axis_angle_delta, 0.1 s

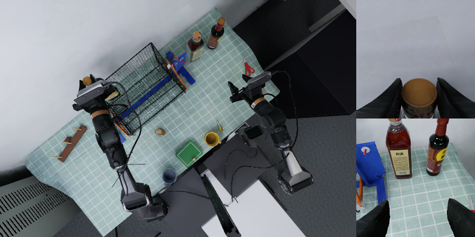R 246 -346 287, 79 -17 -59, -21 -98 0, 59. L 563 101 421, 93 -18 -30, -19 -98 1, 32. Camera 252 -44 1085, 3 -2 -100, -63 -78 0

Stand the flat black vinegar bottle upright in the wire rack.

right position: 0.0 0.0 0.0; gripper: 6.0
left position: 0.6 0.1 -1.1; rotation: 0.14 -0.99 0.01 2.1; gripper: 0.0
